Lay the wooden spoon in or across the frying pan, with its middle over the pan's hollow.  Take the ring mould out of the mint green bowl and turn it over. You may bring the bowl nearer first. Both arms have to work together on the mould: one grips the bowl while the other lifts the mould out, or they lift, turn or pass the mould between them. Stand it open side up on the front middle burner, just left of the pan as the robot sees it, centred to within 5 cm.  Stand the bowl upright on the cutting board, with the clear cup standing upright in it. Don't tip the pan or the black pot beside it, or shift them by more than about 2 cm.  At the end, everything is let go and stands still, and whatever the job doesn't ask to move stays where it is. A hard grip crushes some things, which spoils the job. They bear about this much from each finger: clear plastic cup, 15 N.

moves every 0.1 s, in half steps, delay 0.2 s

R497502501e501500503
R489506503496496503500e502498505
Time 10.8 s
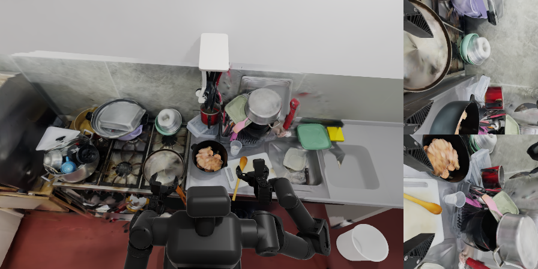C557 R562774383493557582599497511108e618774287 L452809386519529594598498481108e427782242

R476514507494488503500e504494514
R468520512492484507500e507490520
R461528513489482508500e508486523
R457534513485480508500e511482531
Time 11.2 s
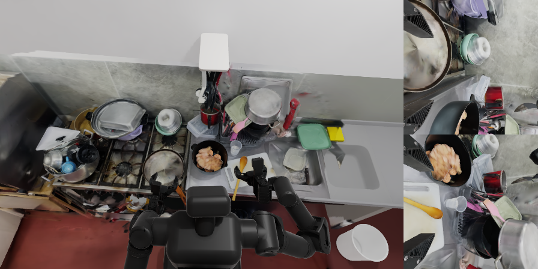C557 R558776384487560579599500517108e619773289 L452809386519529594598498481108e427782242

R451540510482476508500e512478536
R451546507478474511500e513474534
R453552502475474512500e515470535
R462554500474476511500e515466535
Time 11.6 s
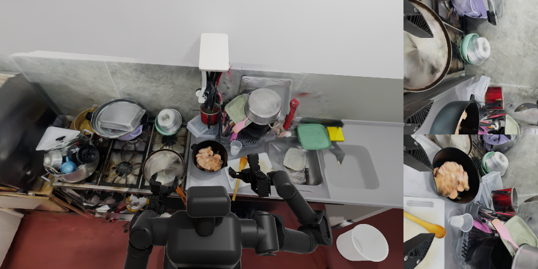C557 R548783385470567568594510532108e621769295 L452809386519529594598498481108e427782242

R471558495472478510500e515462535
R481558492469480511500e516458534
R495558488467484511500e516454529
R511556488467488511500e516452525
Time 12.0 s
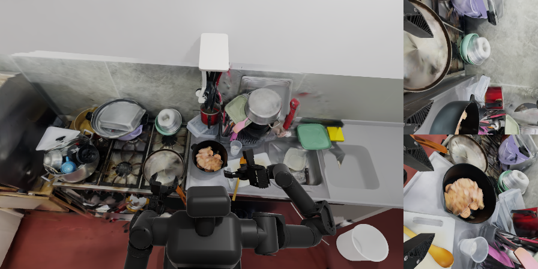C557 R539795384452574547585527545108e624762302 L452809386519529594598498481108e427782242

R527552487466494513500e516450518
R544546490466498513500e516448513
R558540493466504513500e516448509
R571530495467510514500e515448501
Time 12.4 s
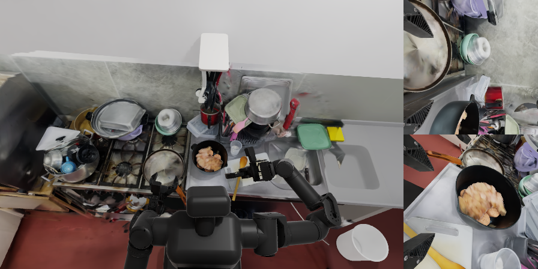C557 R541805380440577523577548543108e627753306 L452809386519529594598498481108e427782242

R583522497471516516500e515450494
R595512501474520515500e514452487
R601504502475524516500e513456484
R604494506481528519500e511460479
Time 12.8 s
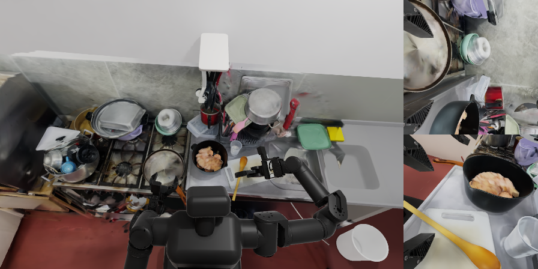C557 R554810379431572510571566525108e630743306 L452809386519529594598498481108e427782242

R609488504485530519500e510464473
R610484503486532517500e508468473
R608480502490532518500e508472473
R605474500495532518500e506476472
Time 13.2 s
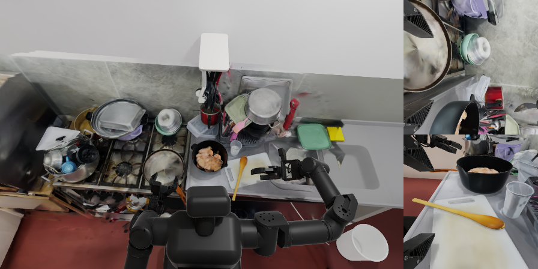C557 R574808379423562515563578502108e632735302 L452809386519529594598498481108e427782242

R599474497496532516500e506480472
R590476494496528516500e504484475
R580478491498524512500e502490479
R570482492499522511500e502490479
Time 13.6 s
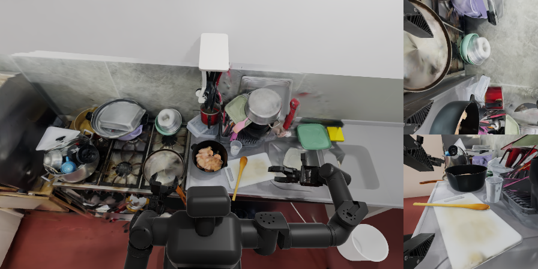C557 R594802379420551530550586486108e633731296 L452809386519529594598498481108e427782242

R557484492501518510500e502494480
R541490492502514505500e501498485
R525494495501508503500e501500489
R512496499e501502498
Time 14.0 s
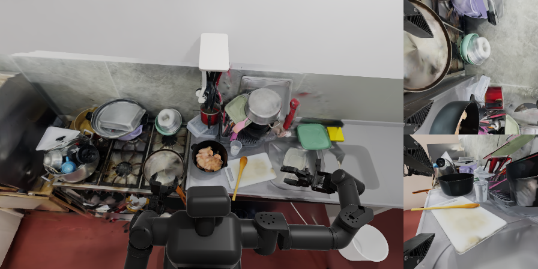C557 R606799378420545540541589480108e633729293 L452809386519529594598498481108e427782242

R504496502
hold
hold
hold
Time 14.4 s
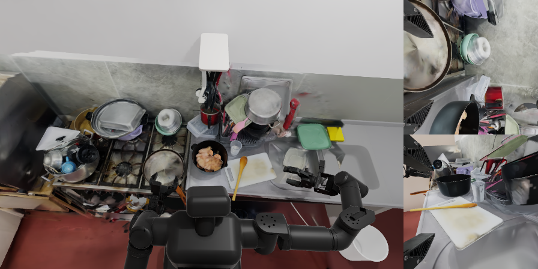C557 R609798377421544543539590479108e633729292 L452809386519529594598498481108e427782242

hold
L525486509496510503485
L552474517493520505485
L555460521495522504488e443526560
L555460521495522504480e444530574
L557462524493524508485
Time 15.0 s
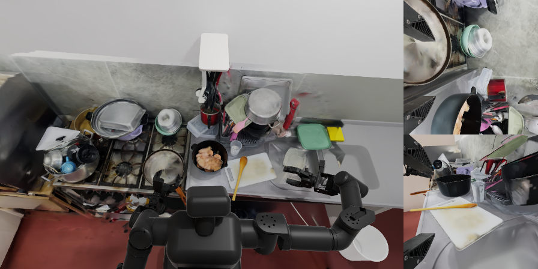C557 R609798377421544543539590479108e633729292 L458807388526534590596499473096e423785248

L553460524495522504488
L555458521495520504481
L561462517494520506485
L562456520497520505489
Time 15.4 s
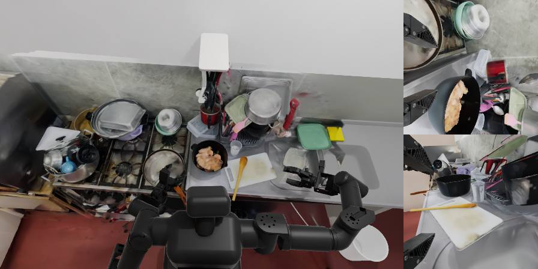C557 R609798377421544543539590479108e633729292 L470802391539541583591500458078e416792264

L563464509494518506485e521530621
L568468500493514505488e544528621
L569468499493514505491
L568474491493510505490
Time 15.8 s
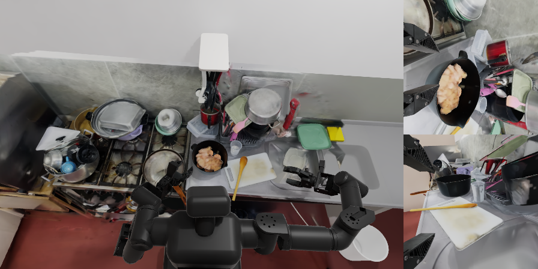C557 R609798377421544543539590479108e633729292 L482797392547549574584500446060e419799286

L559484487491504509492
L564492478488504509495e505482600
L571494466488502509495e497476594
L575500459487500511500e493472585
